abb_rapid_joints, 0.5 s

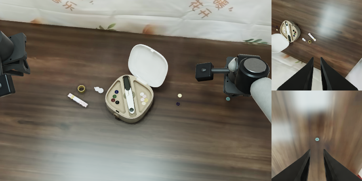R joints -46 26 -54 -68 -25 28 -70, 540 -180 62, 1 -2 -100, 100 1 1, 28. L joints -67 48 -56 -50 -58 -81 -21, 449 334 232, 1 -29 -96, -28 92 -28, 14. Camera 21 21 1118, 42 5 -91, 12 -99 0
T_ROB_R: MoveAbsJ [-46.4,26.1,-53.9,-68.3,-24.9,28.0,-69.6], vmax, fine, tool0;
T_ROB_R: g_MoveTo 27.7;
T_ROB_L: MoveAbsJ [-66.9,47.9,-55.9,-50.3,-58.5,-81.4,-21.2], vmax, fine, tool0;
T_ROB_L: g_MoveTo 14.5;

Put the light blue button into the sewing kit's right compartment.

T_ROB_R: MoveAbsJ [-43.7,22.2,-50.6,-60.9,-27.4,24.1,-67.9], vmax, fine, tool0;
T_ROB_R: g_MoveTo 28.3;
T_ROB_L: g_MoveTo 15.0;
